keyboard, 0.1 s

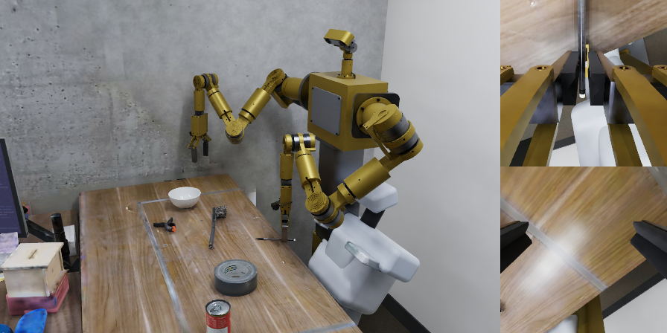R -239 746 2132, -2 100 0, 43 1 90, 91. L 130 867 1592, 0 100 0, 6 0 100, 8. Camera 883, 0 34 94, 100 0 0

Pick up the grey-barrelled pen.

L> d1 r8 s1 x8
